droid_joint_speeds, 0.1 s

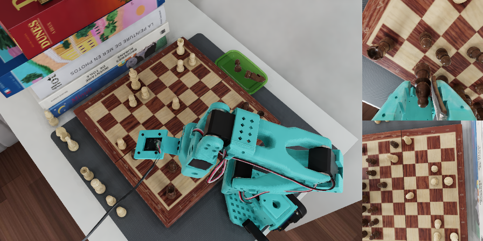R joints -37 -55 42 92 -82, 98 60 90, 17 11 -98, 67 -74 3, 11. Camera -26 180 559, 34 -29 -89, -64 -77 1

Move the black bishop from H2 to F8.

[0.07, -0.44, 0.50, -0.07, -0.01, 1.00]
